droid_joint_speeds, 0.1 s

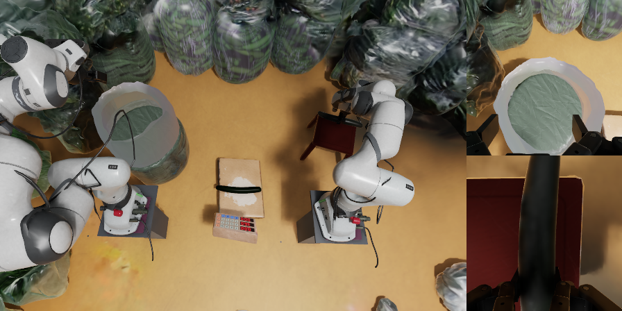R joints -18 77 0 -74 0 151 -93, 639 -688 277, 1 0 -100, 96 -28 1, 39. L joints 5 -63 7 -161 1 126 7, 354 532 907, 50 -1 -87, 1 -100 2, 88. Camera -299 -1 1665, 43 0 -90, 3 -100 2

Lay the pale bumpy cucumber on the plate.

[0.13, -0.16, 0.00, -0.18, 0.00, 0.02, 0.13, 1.00, 0.00, 0.00, 0.00, 0.00, 0.00, 0.00, 0.00, 0.00]
